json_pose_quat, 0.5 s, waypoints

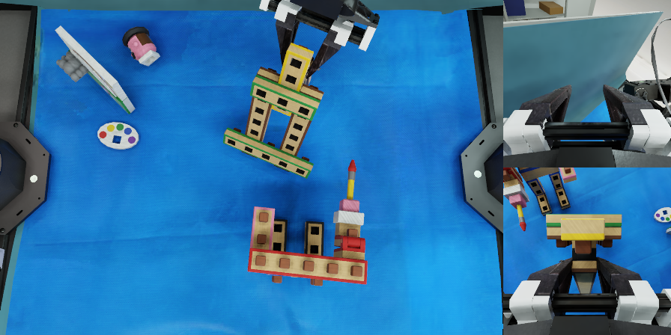R 126 -61 198, -58 26 -77, 40 91 1, 31. L 283 28 420, 66 -73 -20, -68 -69 25, 47. Camera -163 15 770, 23 -1 -97, 0 -100 1
{"right": {"position": [0.126, -0.061, 0.198], "rotation": [0.329, -0.193, -0.922, -0.073], "gripper": 0.031}, "left": {"position": [0.283, 0.028, 0.420], "rotation": [0.328, 0.742, -0.223, 0.541], "gripper": 0.047}}

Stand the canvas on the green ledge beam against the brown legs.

{"right": {"position": [0.124, -0.060, 0.198], "rotation": [0.332, -0.192, -0.920, -0.075], "gripper": 0.052}, "left": {"rotation": [0.328, 0.742, -0.223, 0.540], "gripper": 0.048}}
